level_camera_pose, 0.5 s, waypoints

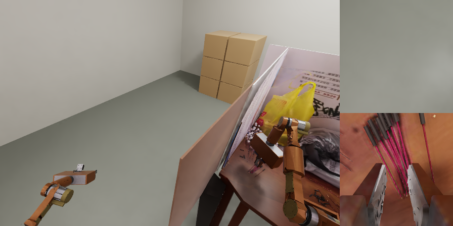R 463 703 537, -4 100 2, 26 3 -97, 13. L -452 778 535, 1 68 73, 100 -2 0, 84. Base. Camera 753, 0 58 82, 100 0 0
R616676384496600502526503403013 L387694384501568573600498500084 B500500500

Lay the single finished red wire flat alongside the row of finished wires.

R619680378500600501554501416011 L387695384
